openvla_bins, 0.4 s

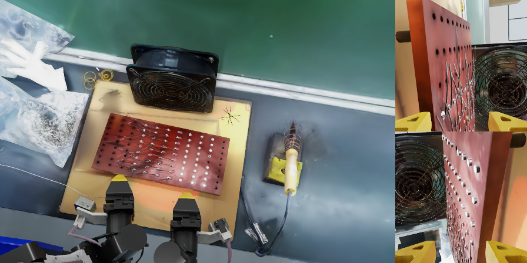R -25 163 1025, 3 -81 59, -5 59 81, 32. L -184 124 1037, -7 -83 55, 11 -55 -83, 37. Camera 1102, 0 -32 -95

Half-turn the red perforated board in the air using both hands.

128 127 136 132 126 135 87 128 127 136 131 132 120 100
